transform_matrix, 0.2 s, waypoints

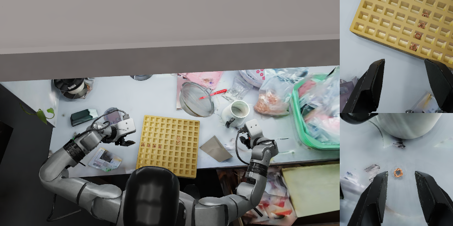R 321 -314 36, 49 26 -83, 48 -88 1, 33. L 256 139 94, 20 -55 -81, -94 -34 1, 49. Camera -9 -23 1015, 38 3 -92, 10 -99 1
right matrix: 0.728 0.482 0.486 0.321 0.405 -0.876 0.262 -0.314 0.552 0.007 -0.834 0.036; gripper: 0.033
left matrix: 0.283 -0.939 0.195 0.256 -0.761 -0.344 -0.550 0.139 0.584 0.007 -0.812 0.094; gripper: 0.049

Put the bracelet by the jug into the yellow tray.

right matrix: 0.717 0.491 0.494 0.322 0.403 -0.871 0.282 -0.311 0.568 -0.003 -0.823 0.038; gripper: 0.034
left matrix: 0.283 -0.939 0.194 0.256 -0.761 -0.343 -0.551 0.139 0.584 0.008 -0.812 0.094; gripper: 0.050
